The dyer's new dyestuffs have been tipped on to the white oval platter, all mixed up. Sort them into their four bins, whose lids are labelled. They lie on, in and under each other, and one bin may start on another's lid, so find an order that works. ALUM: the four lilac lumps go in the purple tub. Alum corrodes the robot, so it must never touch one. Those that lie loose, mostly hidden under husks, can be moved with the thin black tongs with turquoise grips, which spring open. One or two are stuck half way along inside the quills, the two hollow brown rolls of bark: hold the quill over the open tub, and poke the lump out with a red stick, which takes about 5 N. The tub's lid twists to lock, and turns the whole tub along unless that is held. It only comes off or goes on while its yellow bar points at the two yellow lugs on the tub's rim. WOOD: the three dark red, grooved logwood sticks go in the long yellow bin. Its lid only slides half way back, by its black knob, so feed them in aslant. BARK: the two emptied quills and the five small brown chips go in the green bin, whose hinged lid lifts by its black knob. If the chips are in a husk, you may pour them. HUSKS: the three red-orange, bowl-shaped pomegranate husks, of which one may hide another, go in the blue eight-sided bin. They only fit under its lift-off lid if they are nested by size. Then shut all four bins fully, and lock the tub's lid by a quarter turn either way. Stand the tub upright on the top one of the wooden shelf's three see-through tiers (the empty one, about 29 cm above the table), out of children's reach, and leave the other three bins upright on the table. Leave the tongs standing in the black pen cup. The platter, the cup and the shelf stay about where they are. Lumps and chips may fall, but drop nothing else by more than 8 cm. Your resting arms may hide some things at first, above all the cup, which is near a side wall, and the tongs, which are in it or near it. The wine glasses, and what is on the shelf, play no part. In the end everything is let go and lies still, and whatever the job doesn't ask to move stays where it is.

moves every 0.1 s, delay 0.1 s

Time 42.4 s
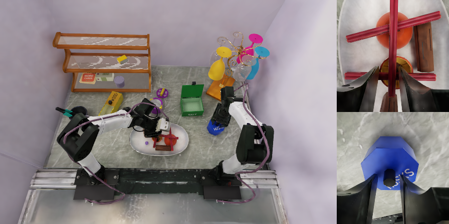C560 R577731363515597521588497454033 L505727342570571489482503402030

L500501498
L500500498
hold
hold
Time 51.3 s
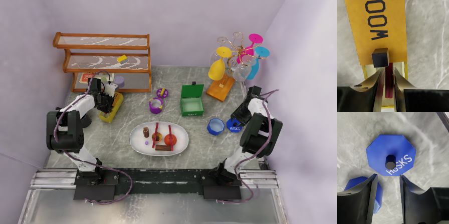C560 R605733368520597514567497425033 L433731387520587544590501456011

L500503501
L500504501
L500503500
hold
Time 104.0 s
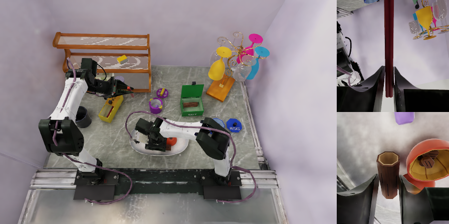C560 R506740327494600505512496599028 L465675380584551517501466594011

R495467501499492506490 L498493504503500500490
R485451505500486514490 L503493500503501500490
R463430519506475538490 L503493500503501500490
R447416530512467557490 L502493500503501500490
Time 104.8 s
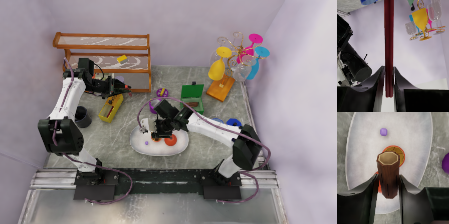C560 R498713341431573503481477595028 L465675380584551518501466594011

R459445528524456568490 L501493501
R466458525523459563490 L500493501
R473475520519464553490 L500494501
R480490515516469544490 L500496500
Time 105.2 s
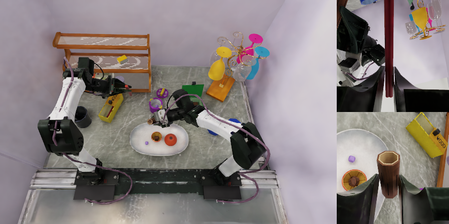C560 R489709354405528487474452584028 L465674381584551518501465594011

R485494509510479530490
R486494505505487519490
R489487500503491512490
R492485498502494508490
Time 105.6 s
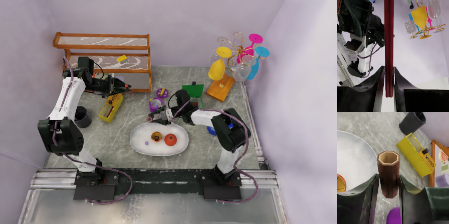C560 R486714358403511477475444579028 L465674381584551518501464593011

R495486497502495506490
R496488496501495505490
R496490496500495504490
R497492496500496503490
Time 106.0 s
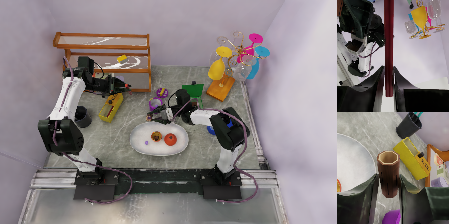C560 R485712358404507475475441577028 L465674381584551518501464593011

R497494497500497502490
R497496498
R498497500
R498498502
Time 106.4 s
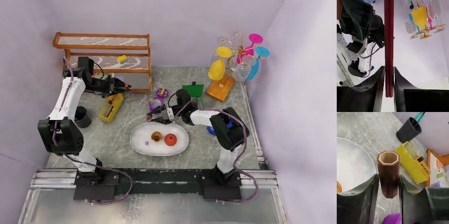C560 R485711358404506473475441577028 L465674381584551518501464593011

R499498502
hold
hold
hold
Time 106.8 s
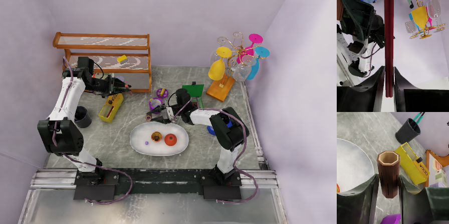C560 R484710358404505472475441576028 L465673380584551519501464593011

hold
R504501526491509498490 L516497498500507496490
R507500552482518497490 L531494497501513492490
R511502575475525497490 L546494495500519490490
R515504588472530497490 L552500496498521490490
R515505580476527499490 L547510502498518491490
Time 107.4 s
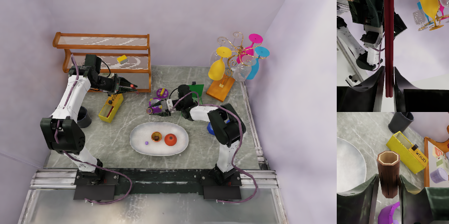C560 R486711370401505484484454587028 L475670378588546509512460591011

R512506569480523500490 L542513506500515493490
R507510543489515501490 L527525511499509495490
R504514524496509501490 L517534516498504497490
R501515502499503500490 L505539517496499500490
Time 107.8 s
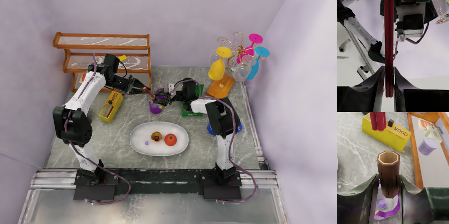C560 R489714388400504502500471596028 L489673378591542494524460589011

R498514491500499499490 L500542515493497502490
R498507491 L498530510493497502490
R500501494 L496518508495497502490
R499499495 L496513506495497502490
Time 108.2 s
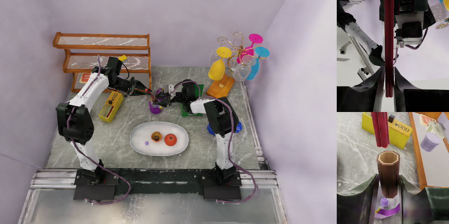C560 R489717388400505502501473596028 L490679380591541494524460589011

R499500496 L496513506495497502490
R499499496 L496513506495497502490
R500499496 L496513506495497502490
R499499496 L496513506495497502490
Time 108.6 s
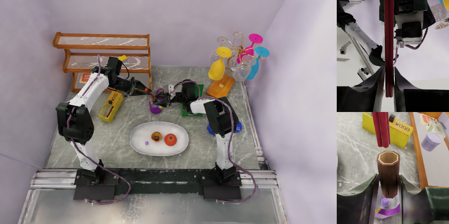C560 R489717388400505502501474596028 L489679380591541494524460589011

R499499496 L496513506495497502490
R500499496 L496513505495498502490
R500498497 L498513504496498502490
R501497499 L499511503497499502490
R501494501 L500508501
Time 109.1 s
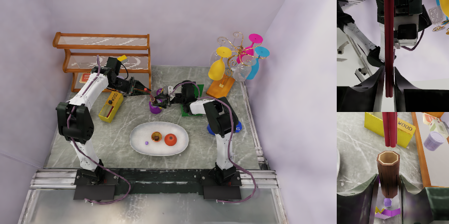C560 R489718387400506501500474597028 L488681381591542495522463590011

R500493502 L500503501
R500494502
R500495502
R500498502
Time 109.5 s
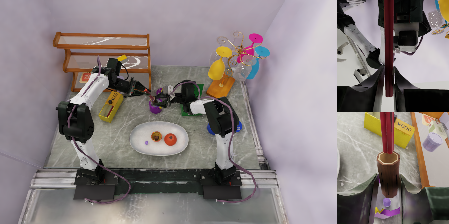C560 R489717387400505501500473596028 L488683381590543495522465591011

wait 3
L501500500
L501502501501501499490
L502505502
L502508503501502499490
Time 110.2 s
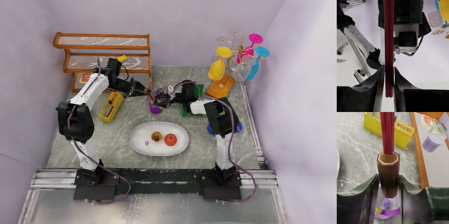C560 R489717387400505502500472596028 L488683382590543495522464591011

L503510503
L503510502500503499490
L502505500
L502502499501502499490
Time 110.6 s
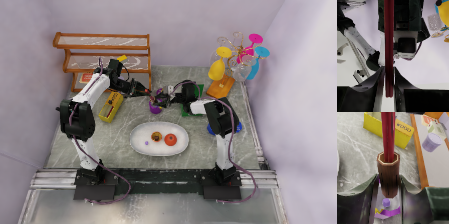C560 R489717387400505502500472596028 L489686383590543494523466591011

L502498498
L502496497
L502496497
L502496497
L501496497
L501496497
L501496498
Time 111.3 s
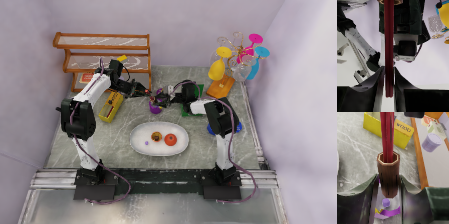C560 R489717387400505502500472596028 L489687383590543493523466591011

L501496498
L500496498
L500496499
L500496499
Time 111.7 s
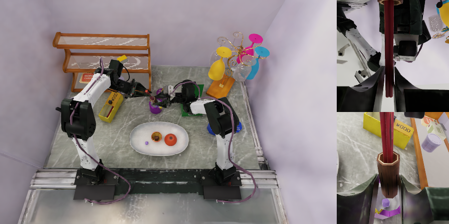C560 R489717387400505502500472596028 L489687383590543493524465591011

L501496499
L500497499
L500497499
L500497499
L500498499
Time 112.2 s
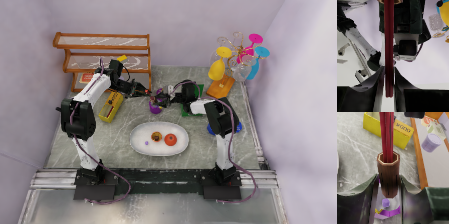C560 R489717387400505502500472596028 L489687383590543493524465591011

L500498499
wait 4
L501502502
L502506505502500499490
L504513508501500498490
L506520509500500497490
L507527510499500497490
L508532511497500497490
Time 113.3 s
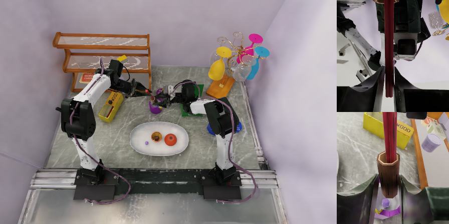C560 R489717387400505502500472596028 L489688384591541494523461589011

L507534513497500498490
L507536513497499498490
L507535513497499498490
L507536513
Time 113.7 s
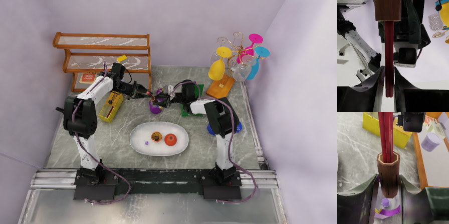C560 R489717387400506503501473596028 L491693385592538493522462590011

R499499498 L507538513497499499490
R498498497 L506539511497500500490
R498498497 L504530510498500501490
R499499497 L501519508499499502490
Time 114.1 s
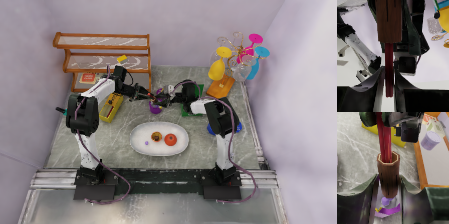C560 R489717388400506503501473596028 L492700387593537493522462590011

R499499498 L501514506
R499499498 L501513505
L501513505
L501512505
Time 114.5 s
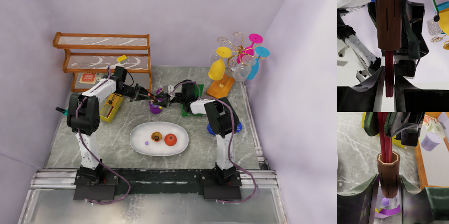C560 R489717387400506503501472596028 L492700387593537493522462590011

L501513505
L501512505
L500512504
R500501498 L500510503
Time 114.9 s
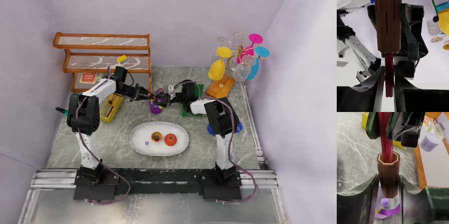C560 R489716388400505503501471596028 L492701388593537493522462590011

R500502498 L500507502
R501502499 L500503501
R501502499 L499502500
R501502499
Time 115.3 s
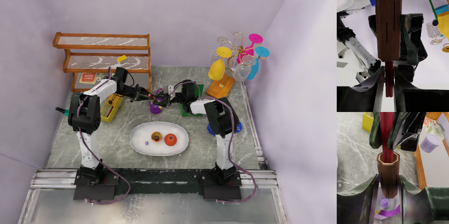C560 R489716387400505502501471596028 L492703388592538493522463590011

R501502499
R501502499
R501502499
R501502500
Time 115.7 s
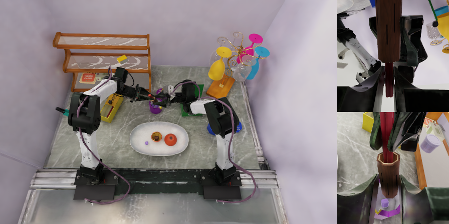C560 R489716387400505502500471596028 L492703389592538494522463590011

R501502500
R501502500 L500500499499500501490
L498493495498501501490
L497486491497501501490
L493471487
L491456484
R501501503 L489442481502501500490
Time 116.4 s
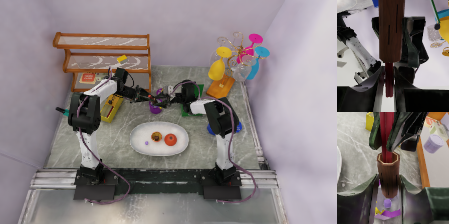C560 R489717386400505500498473596028 L492703387591540492523467592011

R502502505500503499490 L487433478504500499490
R503495506498505497490 L484436473506502501490
R504488506496506495490 L482444469506504502490
R525491507494514484490 L470467468510512510490
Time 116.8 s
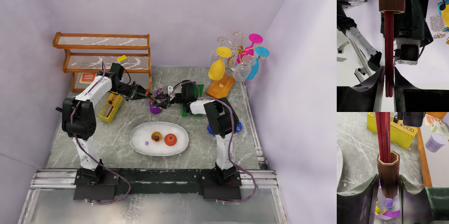C560 R489718385400507500499476597028 L489689381591541492524466591011

R546494509494522474490 L459489466513520516490
R568498505495526462490 L441513472523529524490
R585507499493527453490 L429534479529535530490
R593519490490521445490 L417545479532540536490
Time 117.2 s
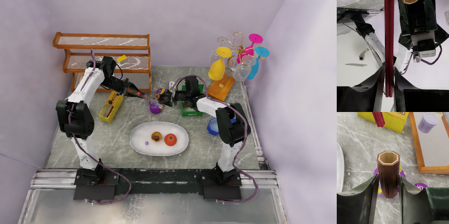C560 R500711387405527518512478597028 L478684378582555488542454579011

R595524483487516440490 L409544478534543540490
R598530478483505433490 L403536471531549542490
R603532474479498429490 L400530467527553543490
R596531481477489431490 L400526477527554544490
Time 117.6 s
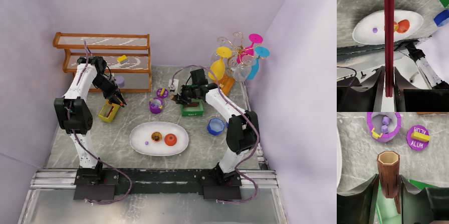C560 R524711387435570528516477596028 L455698374552584484580459542011

R591535487474484433490 L401524488528553545490
R569535492477485448490 L412524494527546540490
R548527496483488463490 L422525496525539535490
R527515495490492480490 L448524495517525522490
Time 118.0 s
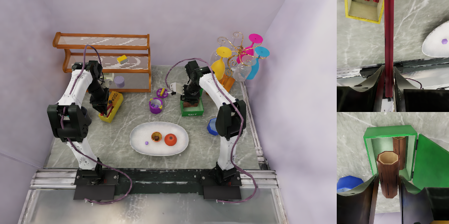C560 R546718388480598510497489599028 L432708367511599491599489493011

R511505499496496491490 L470522496510513512490
R502502499498499498490 L490513500504506504490
R498502499498501501490 L502507499500502500490
R499502499 L503499499
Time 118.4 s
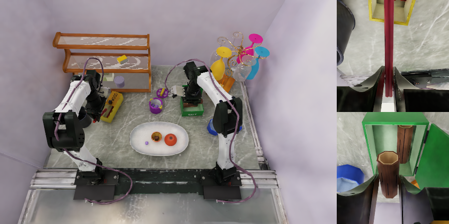C560 R550720388489599506493493600028 L425716363499600497598501479011

R499502499 L502498498
R499502498 L501498498
R499502498 L501497498
R499502498 L501497498
R499502498 L501497498
R498502498 L501498498
R498503498 L501498499
R499503498 L501498499
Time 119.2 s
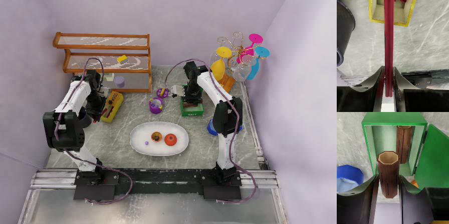C560 R549719388488599506493493599028 L425716363499600497598501479011

R500504498 L501498499
R501503498 L500498499
R501502498 L500498499
L500498499
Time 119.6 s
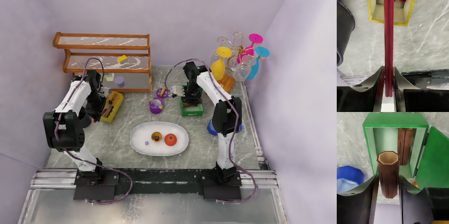C560 R549720388488599504493495600028 L425716363499600497598501479011

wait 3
L500498501
R498508503502500500490 L501502506502500500490
R496515507504501501490 L502505512503500500490
R495526506503501501490 L504512517504500499490
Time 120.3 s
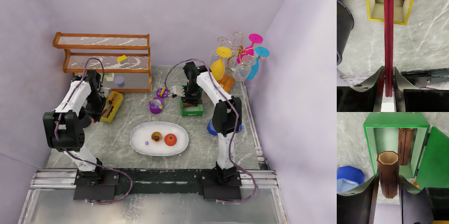C560 R549721387488599504494496600028 L425716362499600496598500479011

R495532507504502502490 L506518522504499499490
R495531506503501501490 L507522525504499499490
R495531504502500501490 L508526526503499499490
R495523504501499500490 L508525526504499499490
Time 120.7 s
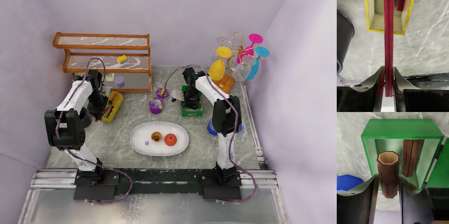C560 R549730386489599503495497600028 L426719366500600499597500478011

R496520502 L507522527506498498490
R497512502 L506520528507498498490
R498506501 L506519529508497497490
R498500503501499500514 L506520528507498497490
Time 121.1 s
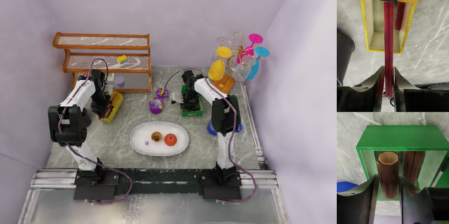C560 R549734386489599502495497600028 L428723373501600505597500477011

R498497503501499500510 L506520528507498497490
R499496501501499500509 L506519526507498498490
R499496501501499500500 L506518526508498498490
R502484497499499499500 L506517526508498498490
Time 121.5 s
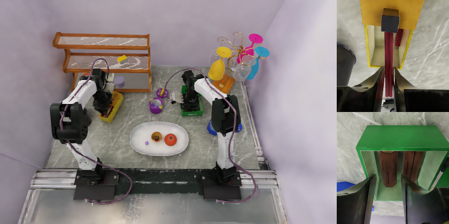C560 R549734386489599502495497600038 L429726378503599510597499476011

R504472494498499499500 L505518525508498498490
R506457495 L506518527511498497490
R507447496 L506516528513498497490
R505451499502498500500 L505513526515498496490
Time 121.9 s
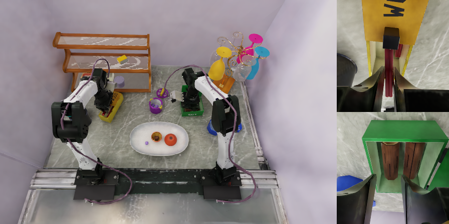C560 R549728385490599500495499600038 L430728383504599516597500476011

R504458501503498501500 L503509523516498496490
R503474500503498501500 L501508515514498497490
R502484501503499501500 L501505511512498498490
R501490503503499501500 L499503508508498499490
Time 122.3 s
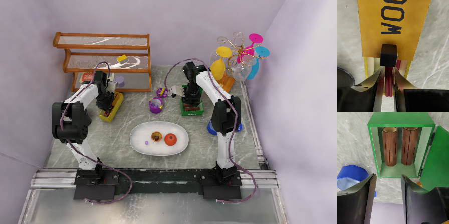C560 R549720386490599501495499600038 L431732386507597525597499476011

R500492504504499501500 L497503505504497501490
R500492504504499501500 L497503505502497501490
R500492504504499501500 L497503504502497501490
R500492504504499501500 L497503504502497501490
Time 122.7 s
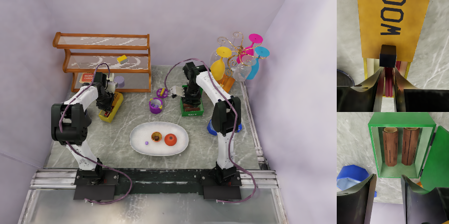C560 R549720386490599501495499600038 L432732386507596527597500476011

R500492504504498501500 L497503504502497501490
R500492503504499501500 L497503504502497501490
R501493503503499501500 L497503504502497501490
R501494502 L497503504502497501490
R501497501 L497502503
L497502501
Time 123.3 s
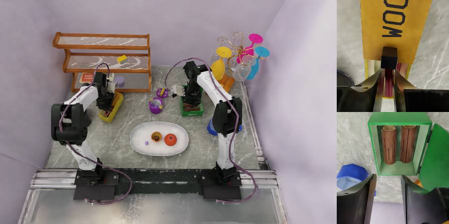C560 R549718386489599503495496600038 L431732387506596529597500477011

L498501500
hold
hold
hold
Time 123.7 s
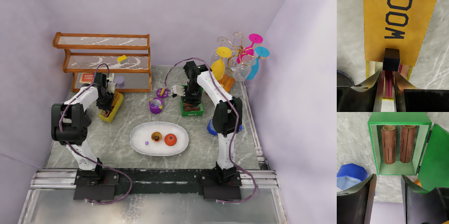C560 R549718386489599503494496600038 L431732387506595529598501478011

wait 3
R494498490500494502540 L500500500500501500514
R488496480500489505540 L500500500500501500510
R482489455499482508536 L500500498499501500509
R476480438499476511509 L500500496498501500500
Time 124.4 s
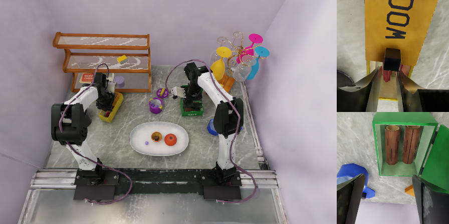C560 R550719383488599502490497599077 L431732387505595529598501479021

R468479424499470513506 L500489492497501500500
R464482420498466514500 L500478487496501500500
R455497425498463515500 L500462485496502499500
R447510431498460516500 L500446489499504499500
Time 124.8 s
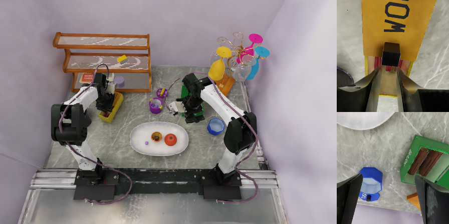C560 R543712361478597497463495593084 L431731384505596526598500479021

R437527444497462514500 L507439508505511497500
R430536457497464514500 L515441521509518496500
R438541471495472509500 L516461523506517496500
R450544478493479504500 L516480519503515496500
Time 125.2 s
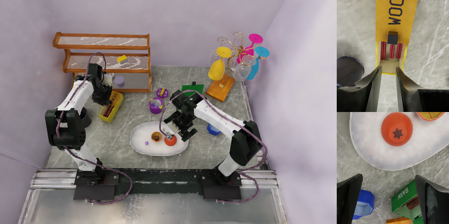C560 R528718344471594485432491572084 L431714388508594533596501473021

R469534488493488501500 L511496510499509498500
R483520493495494500500 L507503505498506499500
R496506498497500499500 L505503502498503499515
R503501500498503497500 L503501502500501500515
